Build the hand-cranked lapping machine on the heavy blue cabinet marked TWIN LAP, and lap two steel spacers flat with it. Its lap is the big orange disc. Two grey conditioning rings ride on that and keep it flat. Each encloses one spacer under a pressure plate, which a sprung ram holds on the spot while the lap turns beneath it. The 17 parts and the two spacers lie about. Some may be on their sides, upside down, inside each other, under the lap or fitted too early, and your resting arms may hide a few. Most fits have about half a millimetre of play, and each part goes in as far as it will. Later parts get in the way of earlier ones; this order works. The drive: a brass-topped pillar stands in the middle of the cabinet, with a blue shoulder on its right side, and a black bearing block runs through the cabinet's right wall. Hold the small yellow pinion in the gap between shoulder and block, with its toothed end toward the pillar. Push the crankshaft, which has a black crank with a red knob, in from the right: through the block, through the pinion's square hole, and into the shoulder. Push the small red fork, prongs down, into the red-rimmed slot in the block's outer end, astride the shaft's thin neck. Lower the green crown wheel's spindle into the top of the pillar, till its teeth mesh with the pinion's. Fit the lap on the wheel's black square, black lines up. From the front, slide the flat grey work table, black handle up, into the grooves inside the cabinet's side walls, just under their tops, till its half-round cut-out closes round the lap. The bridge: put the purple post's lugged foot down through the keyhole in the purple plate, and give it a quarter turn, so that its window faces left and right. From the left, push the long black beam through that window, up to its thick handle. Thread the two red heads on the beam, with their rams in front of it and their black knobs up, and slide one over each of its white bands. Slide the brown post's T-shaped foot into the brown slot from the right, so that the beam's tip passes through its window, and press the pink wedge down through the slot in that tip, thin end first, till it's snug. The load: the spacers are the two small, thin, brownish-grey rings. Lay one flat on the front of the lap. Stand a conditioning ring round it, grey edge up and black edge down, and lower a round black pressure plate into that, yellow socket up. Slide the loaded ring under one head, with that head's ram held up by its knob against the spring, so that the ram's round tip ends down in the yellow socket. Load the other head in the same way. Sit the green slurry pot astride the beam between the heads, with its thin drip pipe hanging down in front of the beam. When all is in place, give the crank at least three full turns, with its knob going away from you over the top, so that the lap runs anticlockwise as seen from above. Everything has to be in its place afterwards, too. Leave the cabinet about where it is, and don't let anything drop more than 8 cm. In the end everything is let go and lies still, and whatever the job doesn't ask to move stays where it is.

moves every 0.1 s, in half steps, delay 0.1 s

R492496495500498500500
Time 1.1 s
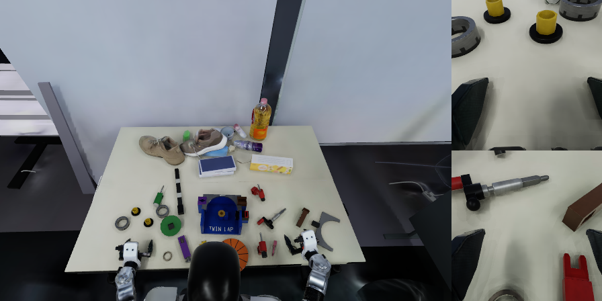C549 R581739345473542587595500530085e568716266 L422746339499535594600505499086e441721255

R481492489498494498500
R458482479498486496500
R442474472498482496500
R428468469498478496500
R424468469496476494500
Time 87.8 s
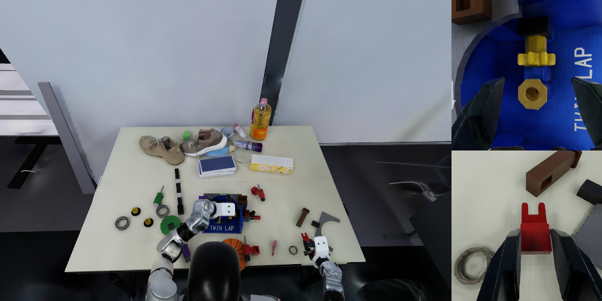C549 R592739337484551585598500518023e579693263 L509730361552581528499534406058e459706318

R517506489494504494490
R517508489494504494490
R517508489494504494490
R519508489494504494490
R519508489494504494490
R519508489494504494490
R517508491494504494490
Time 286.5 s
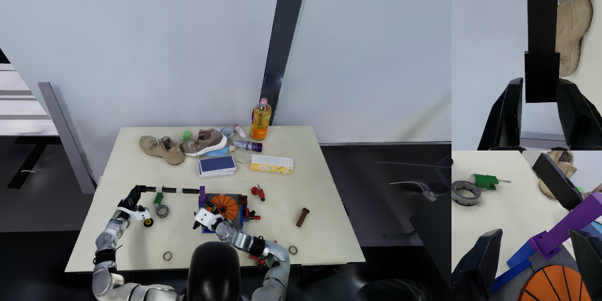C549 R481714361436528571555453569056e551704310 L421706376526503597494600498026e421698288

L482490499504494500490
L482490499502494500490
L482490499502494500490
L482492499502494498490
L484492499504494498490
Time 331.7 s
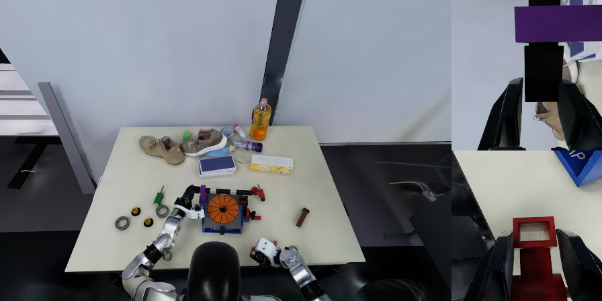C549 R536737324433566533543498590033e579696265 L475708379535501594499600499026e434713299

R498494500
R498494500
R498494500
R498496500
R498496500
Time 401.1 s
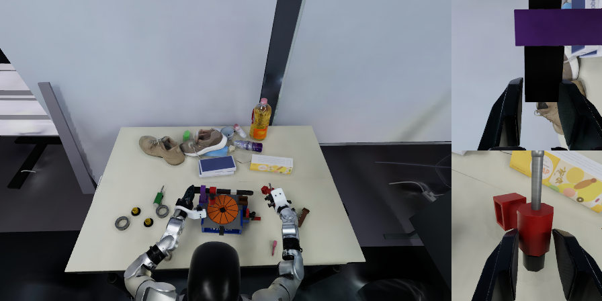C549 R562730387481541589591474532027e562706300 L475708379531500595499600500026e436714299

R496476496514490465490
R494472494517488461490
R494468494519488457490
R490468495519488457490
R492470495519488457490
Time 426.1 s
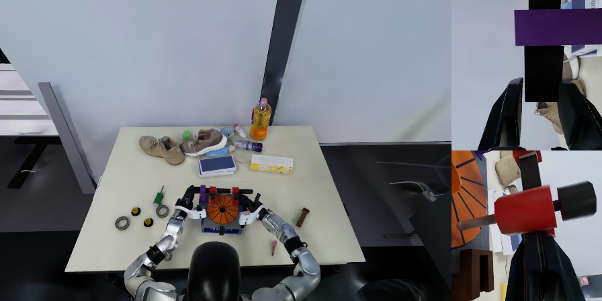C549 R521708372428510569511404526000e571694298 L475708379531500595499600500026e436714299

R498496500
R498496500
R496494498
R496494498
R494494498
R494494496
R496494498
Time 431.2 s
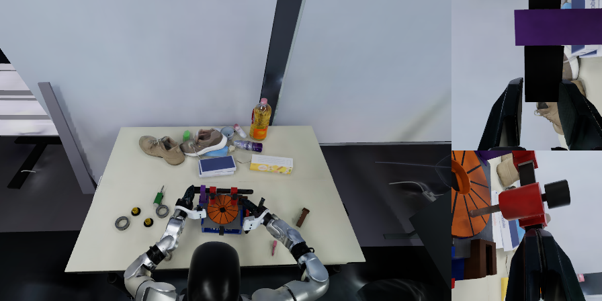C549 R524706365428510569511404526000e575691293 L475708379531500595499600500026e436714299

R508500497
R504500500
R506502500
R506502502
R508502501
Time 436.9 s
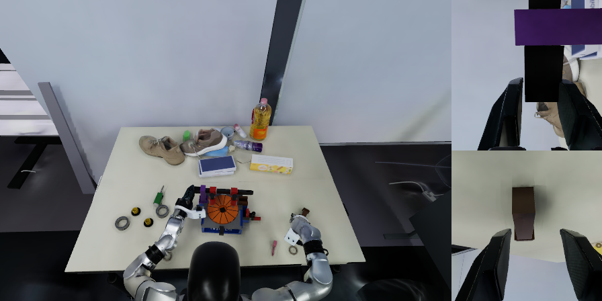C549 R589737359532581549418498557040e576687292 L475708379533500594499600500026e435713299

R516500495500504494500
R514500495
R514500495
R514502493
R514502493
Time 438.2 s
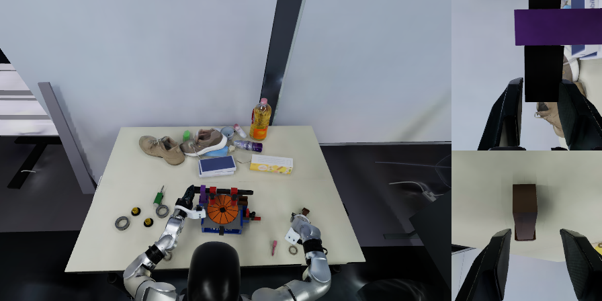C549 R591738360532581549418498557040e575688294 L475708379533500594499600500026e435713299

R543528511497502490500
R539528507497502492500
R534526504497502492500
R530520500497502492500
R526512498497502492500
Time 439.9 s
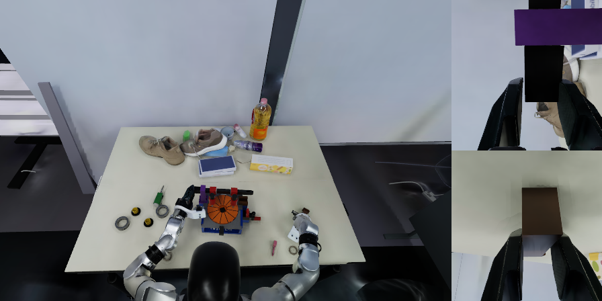C549 R596744365534580550417500557019e570691300 L475708379533500594499600500026e435713299

R499484484
R491478483
R491478485
R489482489
R499490492
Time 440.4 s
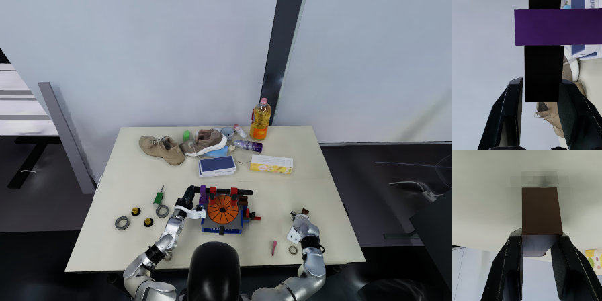C549 R594741362535580549417502556019e573690297 L475708379533500594499600500026e435713299

R506496496
R510498495
R512500495
R512500495
R514500495
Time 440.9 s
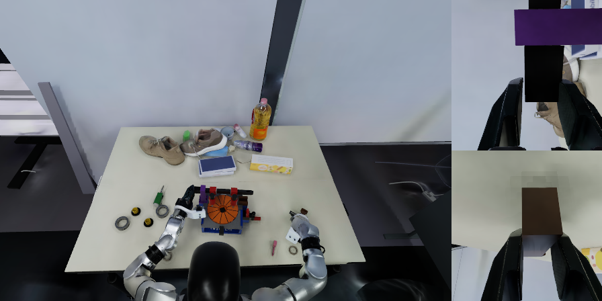C549 R592740362534580549417501556019e573689296 L475708379533500594499600500026e435713299

R514500495
R514500495
R514500495
R514500495
R514500495
R514500495
R514500495
R512500495
R508500497
R506500498
R499500492
R491498487
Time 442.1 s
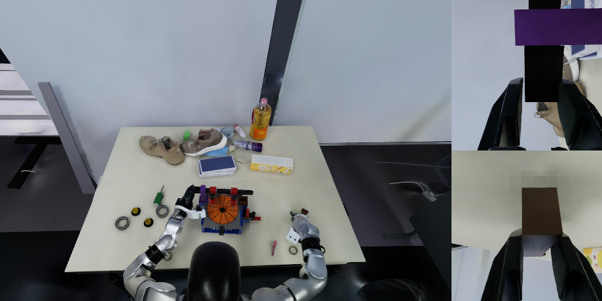C549 R593740361535580549418502557019e574689295 L475708379533500594499600500026e435713299

R470496476500500502490
R452494471
R439492464502498504490
R429490465502496506490
R429490465504496506490
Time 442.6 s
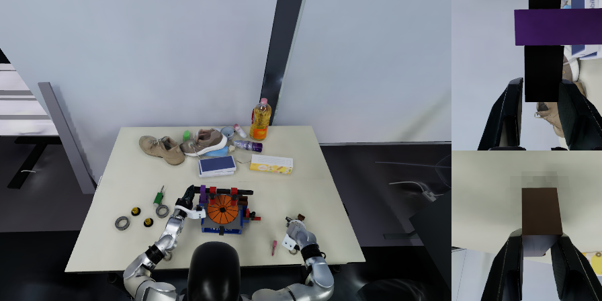C549 R586740354535581548418502557019e577689289 L475708379533500594499600500026e435713299

R433494467504498506490
R448504474
R461512481
R481518489
R490522495
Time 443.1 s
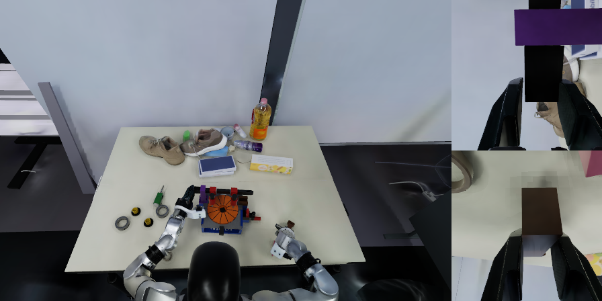C549 R574741348531581549417498556019e578689284 L475708379533500594499600500026e435713299

R500516498
R502512498
R504506500
R504506498
R502504498500498498523
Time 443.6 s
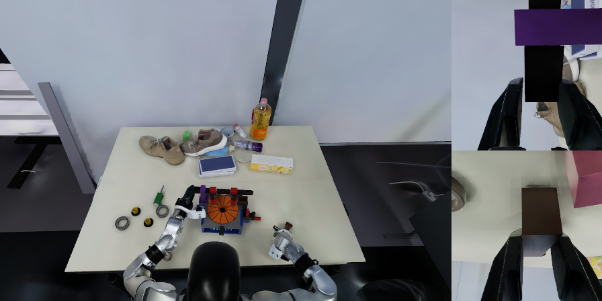C549 R573744347532581549417498556019e578691284 L475708379533500594499600500026e435713299

R502504498500498498523
R502504498500498498518
R502504498
R504504496
R504504496
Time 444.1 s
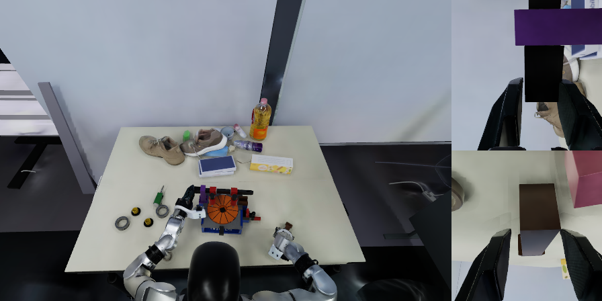C549 R573744348531581550417498556040e578691284 L475708379533500594499600500026e435713299

R504504496
R504504496
R504504496
R504500498492500503500
R504496502486500505500
R504488506475500514500
R506484504467500520500
R504484502460500525500
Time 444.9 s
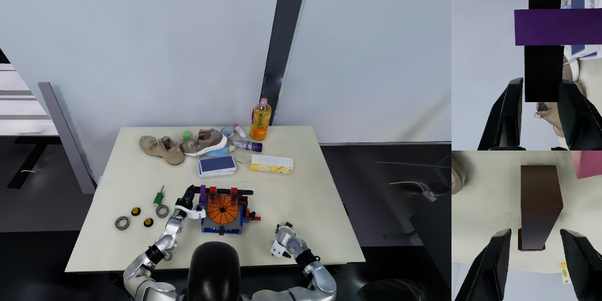C549 R574742349528585544417499555040e577689287 L475708379533500594499600500026e435713299

R504488498458500527500
R504492496464500523500
R508494493471502516500
R503502490483500509500
R499504492490500505500
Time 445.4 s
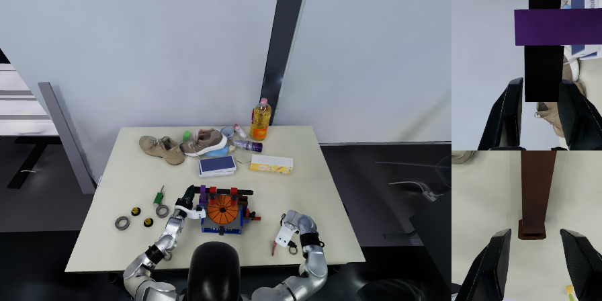C549 R576738351516596524417500555041e573686297 L475708379533500594499600500026e435713299

R498502496
hold
R494498500
R494498502
R494496502
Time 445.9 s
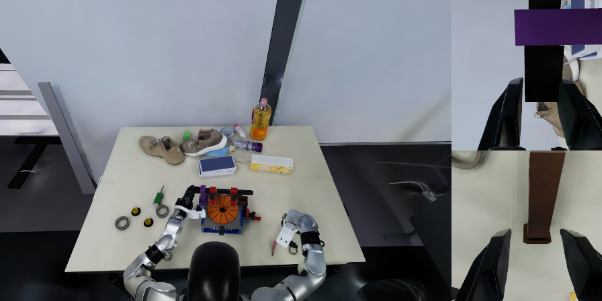C549 R576739350515597519417502556041e572686298 L475708379533500594499600500026e435713299

R494498502
R494498502
R494498502
R494498502
R494498502
R494498502
R494502502502500504500
R492506505506500506500
R494514506506500506500
R497520508508500503500
R499524510
R501526508
R503518508
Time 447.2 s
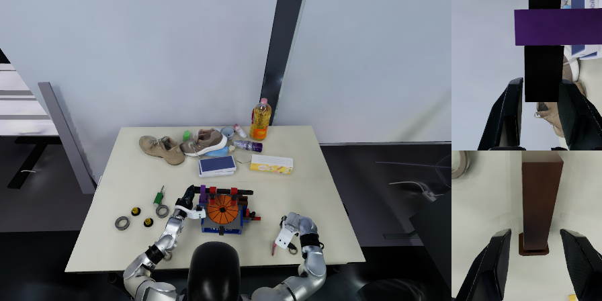C549 R575742351512597523417497556041e572688297 L475708379533500594499600500026e435713299

R506516504
R504510500
R500506498
R500502498500498500460
R500502500500498500460
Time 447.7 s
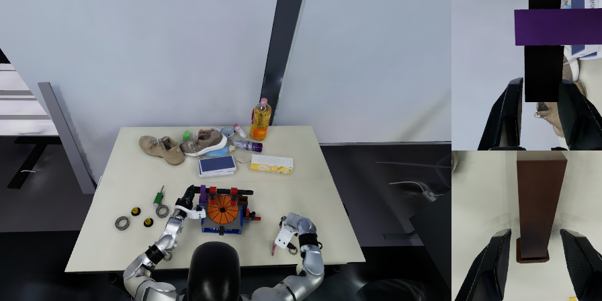C549 R576745352512596524417496556033e572689298 L475708379533500594499600500026e435713299

R502500500500500500474
R500502498498500500481
R500500498498500500481
R500500498498500498481
hold
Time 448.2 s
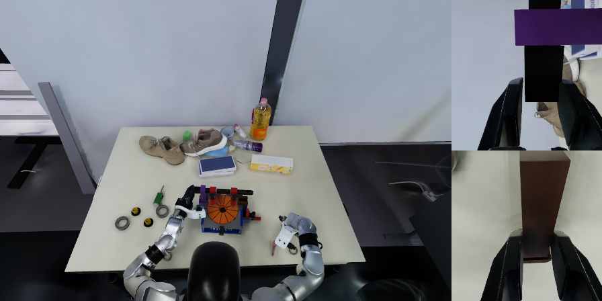C549 R576745352512596524417496556020e572689298 L475708379533500594499600500026e435713299

hold
R498496500
R496490502
R496476502
R496464502
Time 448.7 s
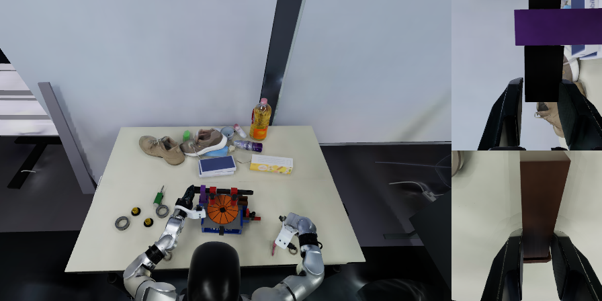C549 R576744351513596523417498556020e572688298 L475708379533500594499600500026e435713299

R498456502
R494454502
R494462502
R494472502
R494484504
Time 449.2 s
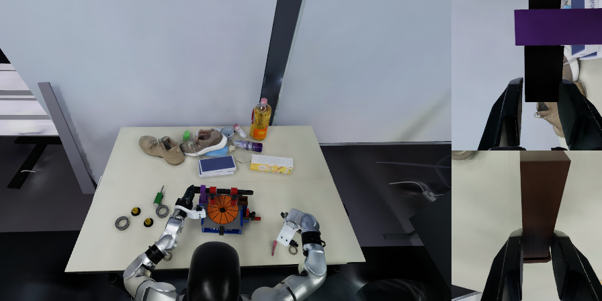C549 R577737351514596522417499556020e572685298 L475708379533500594499600500026e435713299

R496488504
R498492504
R496494504
R496494504
R496494504
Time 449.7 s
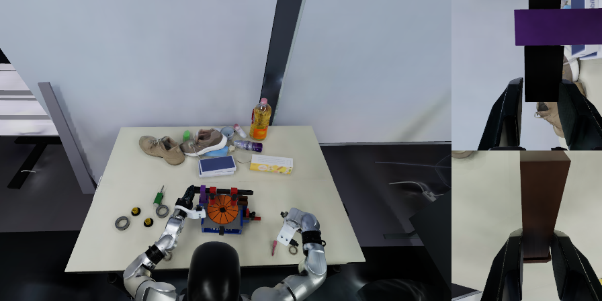C549 R576736351514597522417499556020e572685298 L475708379533500594499600500026e435713299

R498494504
R498494504
R498494504
R496494504
R496494504
R496494504
R496494504
R496488504504502506490
R494484506505506510490
R489472509507514516490
R485466511508520522490
R479456516512526529490
R477452518512530533490
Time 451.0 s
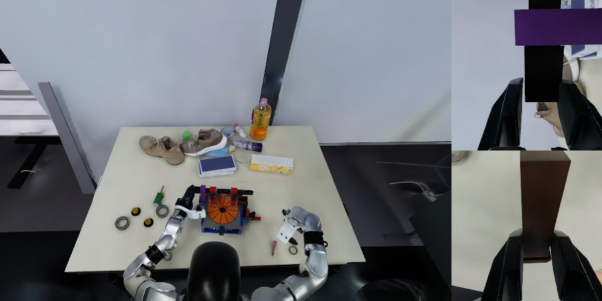C549 R575733352509597524421493561020e573684298 L475708379533500594499600500026e435713299

R477450518513534535490
R473456516513532537490
R475458516513534537490
R475462516513534537490
R475464518513534537490
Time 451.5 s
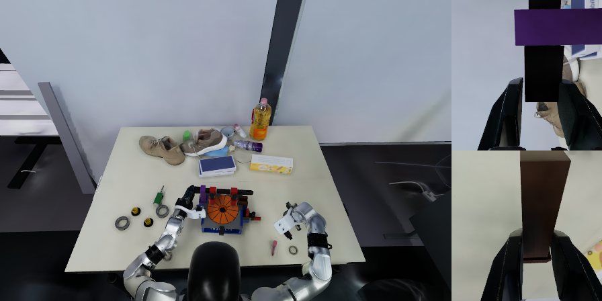C549 R571724355492595532445469578020e574683295 L475708379533500594499600500026e435713299

R475468518515532535490
R475472518515532535490
R475474520515532535490
R475474520515534537490
R477476520515534537490
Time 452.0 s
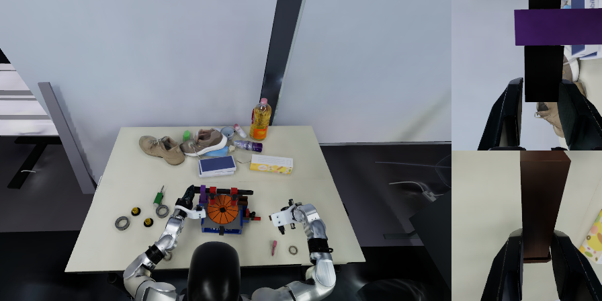C549 R567720358479588542475453585020e576684291 L475708379533500594499600500026e435713299

R479476518515534535490
R477476520515532535490
R479476520515534535490
R479476518515534535490
R481476517515534535490
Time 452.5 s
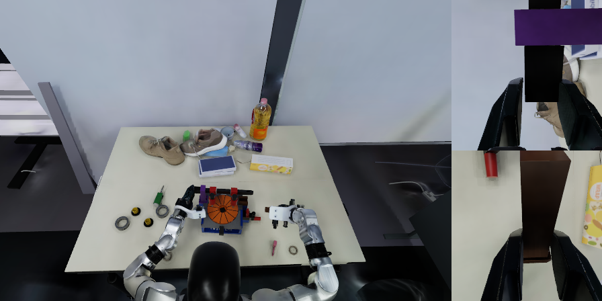C549 R563718360472579554506445583020e577685288 L475708379533500594499600500026e435713299

R481476517515534535490
R481476517515534535490
R479476518515532535490
R481476517514532533490
R483476517514534533490
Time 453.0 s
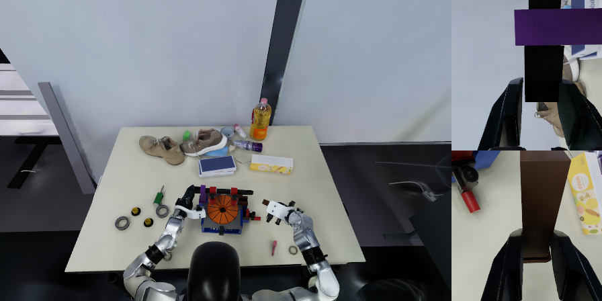C549 R559716363470567568541445573020e578687286 L475708379533500594499600500026e435713299

R483478515514534533490
R483478515514534533490
R483480515514532533490
R485480515514532533490
R489484515514534533490
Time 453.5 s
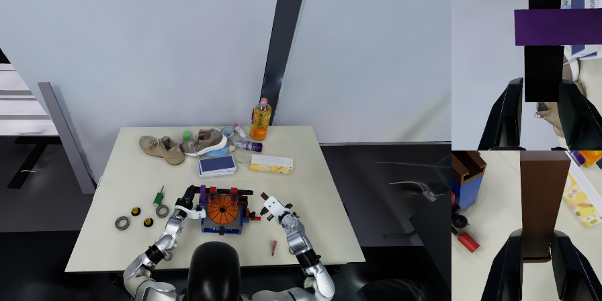C549 R554714367474553581572454552020e576694287 L475708379533500594499600500026e435713299

R487486513512534533490
R491488513514534531490
R489494513512534531490
R491498513514534531490
R489502513512534531490
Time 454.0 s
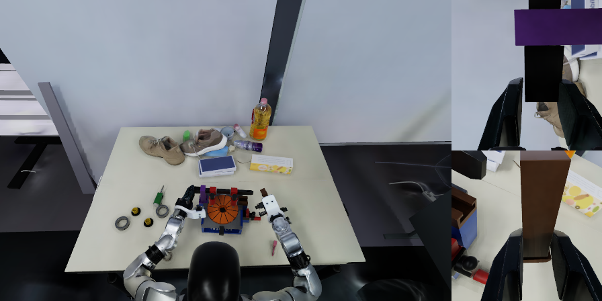C549 R550714370485541590592472528019e571704290 L475708379533500594499600500026e435713299

R491508513514534529490
R489510513514534529490e442558506
R487512511514530527490e444552502
R491506509512526521490
R496500506511520513490
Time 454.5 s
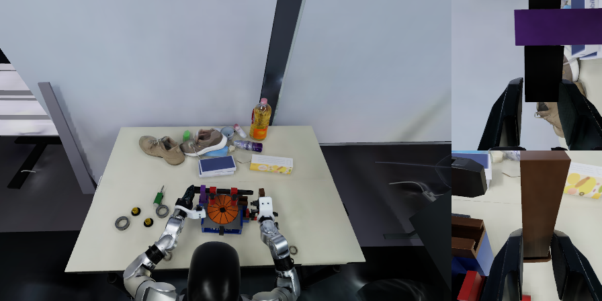C549 R546718372496534594599492506019e560716291 L475708379533500594499600500026e435713299

R494500506509514509490
R490500505506510506490
R484502503504508506490
R484500501504504504490
R484496501
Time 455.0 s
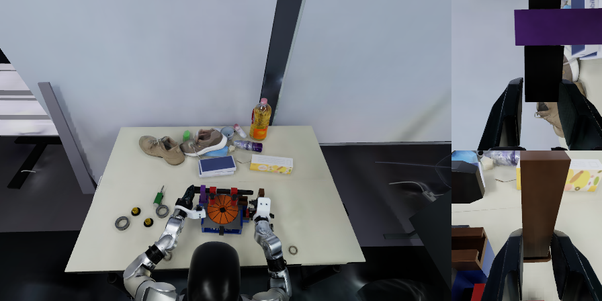C549 R544720373505530595600501494019e555720291 L475708379533500594499600500026e435713299

R484494501
R484496501
R490494501
R492492501
R492490501
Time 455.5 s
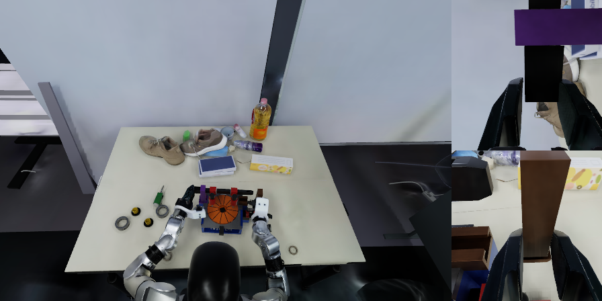C549 R543720373506530595600501493019e553720292 L475708379533500594499600500026e435713299

R492490501
R492490501
R492490501
R492490501
R492492501
R494494502
R496496502
R498496502
hold
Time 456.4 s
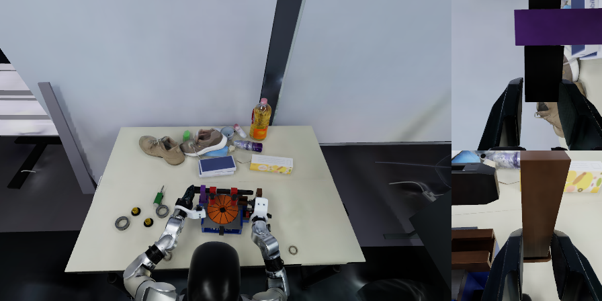C549 R542719374506529596600501494019e553720292 L475708379533500594499600500026e435713299

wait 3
R498500500
R496502500
R490502503
R488504503502498500490
R486504503
R486502503
R484506501
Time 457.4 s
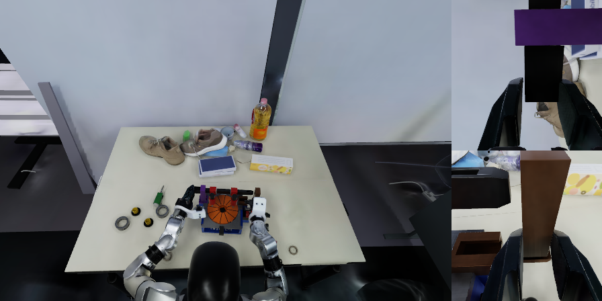C549 R540719374505527596600501494019e552721292 L475708379533500594499600500026e435713299

R484502499
R486498497
R488496497
R490496497
R490496497
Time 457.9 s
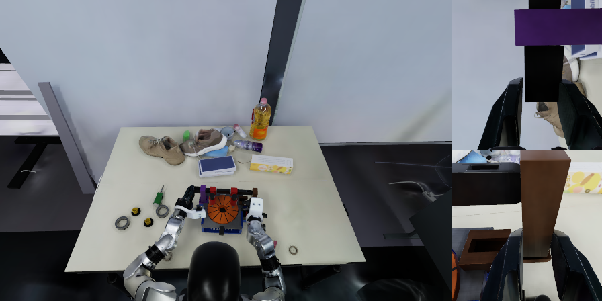C549 R538719374505528596600501494019e551721293 L475708379533500594499600500026e435713299

R490496497
R490496499
R492498499
R492498499
R492498499
R492498499
R492498499
R492498499
R492498501
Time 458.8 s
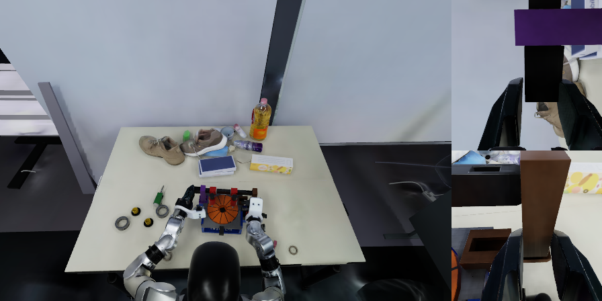C549 R538719374506528596600500493019e550721293 L475708379533500594499600500026e435713299

R494498500
R496498500
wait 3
R496500500
R494500500
R492500499
R490498497
R492496499
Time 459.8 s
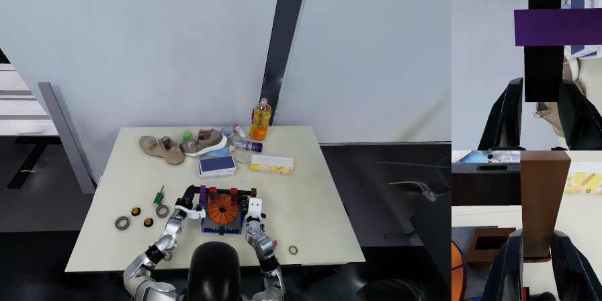C549 R536719374505528596600501494019e550721293 L475708379533501595499600500026e435713299

R490494501
R490494505
R488494507
R488498507
R486500505
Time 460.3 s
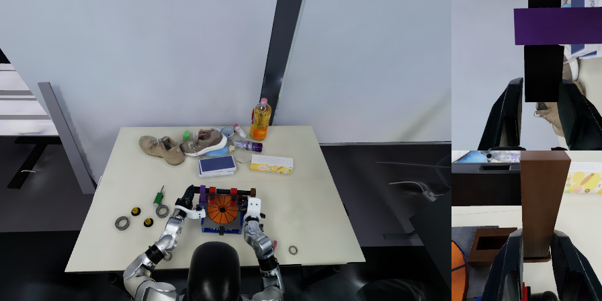C549 R536719374507528596600500493019e549721293 L475708379532501595499600500026e435713299

R486502501
R486502497
R486498497
R486496495
R484494497
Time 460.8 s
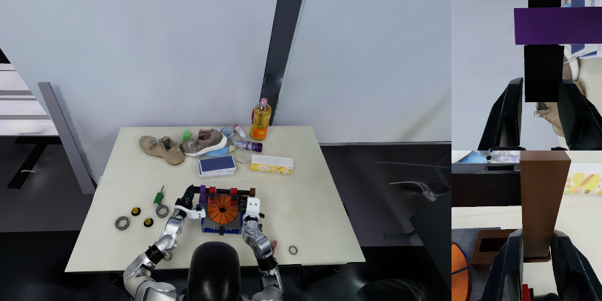C549 R535719374508528596600500492019e549721293 L475708379532500595499600500026e435713299

R482492501
R480494503502494502490
R478496504502494504490
R476496504502494504490
R478496502502494502490
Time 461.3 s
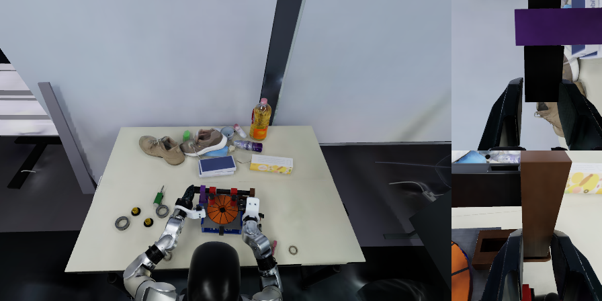C549 R535719374509528596600499491020e548721294 L475708379532500595499600500026e435713299

R480496501502494502490
R482496501502494502490
R484496501
R486496501
R486496501
